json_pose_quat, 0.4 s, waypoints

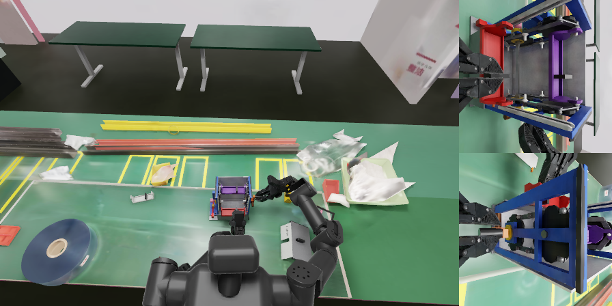R 539 -151 150, -4 71 -71, 100 6 1, 18. L 429 -27 157, 86 5 -51, 6 -100 -1, 8. Camera -105 0 1324, 64 2 -77, 4 -100 1
{"right": {"position": [0.539, -0.151, 0.150], "rotation": [0.278, -0.632, -0.673, -0.265], "gripper": 0.018}, "left": {"position": [0.429, -0.027, 0.157], "rotation": [0.017, -0.868, -0.024, -0.496], "gripper": 0.008}}

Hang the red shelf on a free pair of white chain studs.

{"right": {"gripper": 0.009}, "left": {"position": [0.489, -0.024, 0.157], "rotation": [0.016, -0.867, -0.024, -0.497], "gripper": 0.000}}
